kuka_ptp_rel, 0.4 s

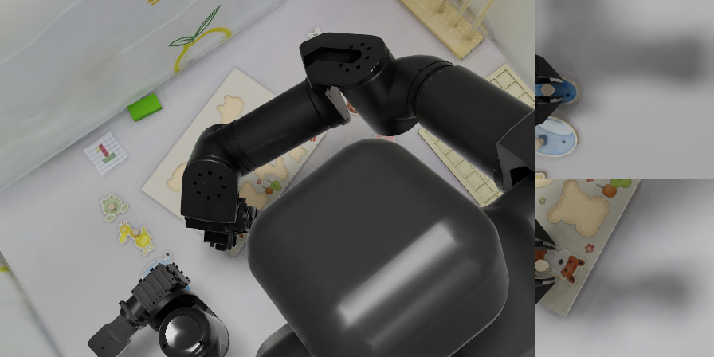R joints -49 -1 101 -68 67 -51 53, 244 64 24, 0 0 -100, -71 70 -1, 27. L joints 27 22 -26 -113 105 -39 76, 202 215 22, 0 0 -100, 99 15 0, 11. Camera 115 66 1236, 13 -9 -99, -59 -81 0

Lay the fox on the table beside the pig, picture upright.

R: PTP_REL {A1 0.82, A2 -0.03, A3 -0.84, A4 0.10, A5 0.89, A6 -0.40, A7 0.34}
R: GRIP(0.0)
L: PTP_REL {A1 -0.35, A2 -0.07, A3 -0.48, A4 0.08, A5 -0.65, A6 -0.84, A7 0.66}
L: GRIP(28.3)
